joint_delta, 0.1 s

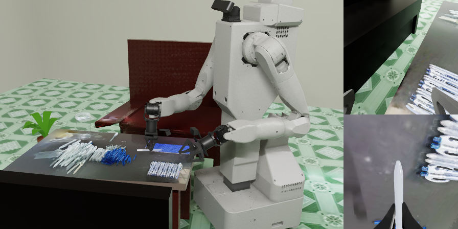R joints -18 -19 37 96 61 35 86, 521 -18 58, 11 19 -98, 27 94 22, 8. L joints -32 3 3 -125 4 27 0, 437 258 131, 92 2 -40, 2 -100 -1, 89. Camera 987 1650 880, -31 -89 -34, -94 33 0

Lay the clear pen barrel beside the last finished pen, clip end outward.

R443503541462489574509492
